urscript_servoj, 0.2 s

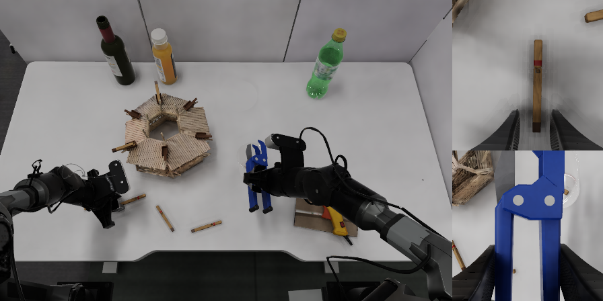R joints 35 84 -45 23 28 19, 256 -82 139, 33 45 -83, 5 -89 -46, 46. L joints 4 92 -29 -34 26 98, 232 263 22, 12 -24 -96, -92 -40 -2, 24. Camera -5 -8 859, 42 0 -91, 1 -100 0
servoj([0.6137, 1.4702, -0.7821, 0.3961, 0.4850, 0.3329]) # right
rq_move(136) # right
servoj([0.0658, 1.6058, -0.5109, -0.5954, 0.4620, 1.7187]) # left
rq_move(192) # left

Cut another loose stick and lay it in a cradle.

rq_move(137) # right
servoj([0.0611, 1.6426, -0.5094, -0.6231, 0.4412, 1.7459]) # left
rq_move(194) # left
